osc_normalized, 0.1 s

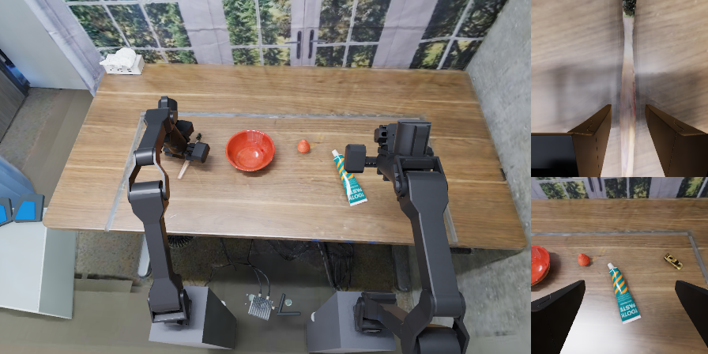R 347 -248 281, 75 2 -66, 0 -100 -2, 86. L 486 298 16, 13 -10 -99, -26 -96 7, 32. Camera -96 2 934, 49 3 -87, 3 -100 -1

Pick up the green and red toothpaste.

[0.000, 0.000, 0.000, 0.000, 0.000, 0.000, -1.00, 0.002, 0.000, 0.003, 0.002, -0.004, -0.002, 0.24]
